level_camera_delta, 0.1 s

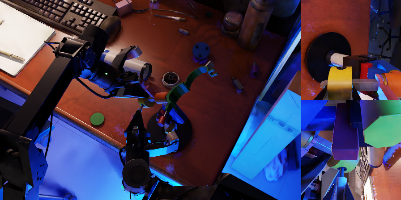R -53 746 363, 2 0 100, 0 100 0, 10. L -45 731 415, 73 68 -8, 62 -71 -34, 24. Camera 879, -3 88 48, 100 3 0

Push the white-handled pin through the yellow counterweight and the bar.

R503501506500500500490 L500500501500500500476
